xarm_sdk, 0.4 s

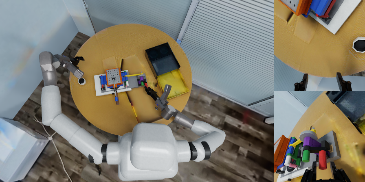R 438 -40 69, 80 48 -35, 11 -70 -71, 32. L 587 440 206, 36 -27 -89, -62 65 -44, 65. Camera 38 52 1227, 31 -1 -95, -2 -100 0
right.set_servo_cartesian([438.4, -40.4, 68.9, -116.6, -37.9, -41.7])
right.set_gripper_position(385)
left.set_servo_cartesian([587.2, 439.5, 206.5, -153.8, 4.0, -134.8])
left.set_gripper_position(786)

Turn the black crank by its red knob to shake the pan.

right.set_servo_cartesian([445.5, -33.8, 64.2, -116.6, -38.0, -41.5])
right.set_gripper_position(371)
left.set_servo_cartesian([587.2, 439.5, 206.3, -153.8, 4.0, -134.7])
left.set_gripper_position(787)
